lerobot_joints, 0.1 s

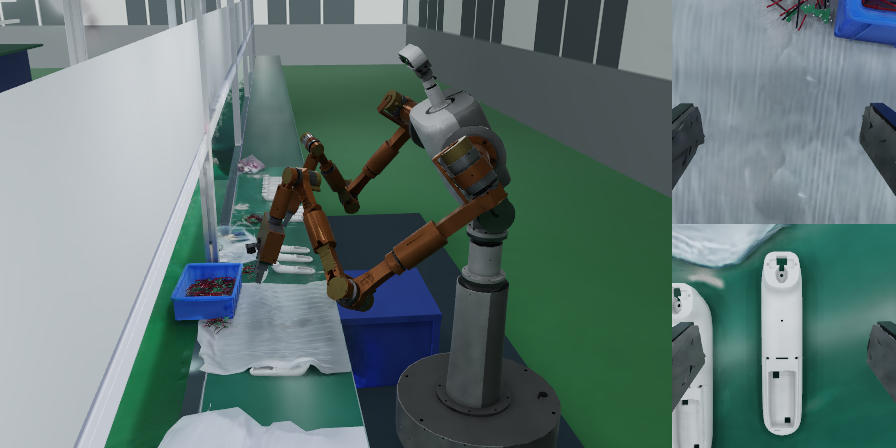R joints 153 -71 -93 -116 15 127 37, 626 -332 117, 38 -9 -92, -21 -98 1, 57. L joints 9 85 -53 -97 -24 121 -65, 709 209 160, 32 3 -95, 9 -100 0, 56. Base. Camera 632 1770 868, -8 -94 -34, -100 8 0
{"right_j1.pos": 152.7, "right_j2.pos": -71.4, "right_j3.pos": -92.7, "right_j4.pos": -116.3, "right_j5.pos": 15.1, "right_j6.pos": 127.0, "right_j7.pos": 36.6, "right_grip.pos": 68, "left_j1.pos": 9.1, "left_j2.pos": 84.6, "left_j3.pos": -53.4, "left_j4.pos": -97.2, "left_j5.pos": -23.9, "left_j6.pos": 121.1, "left_j7.pos": -64.8, "left_grip.pos": 67, "forward.pos": 0.0, "left.pos": 0.0, "turn_left.pos": 0.0}

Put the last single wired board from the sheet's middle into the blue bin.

{"done": true}
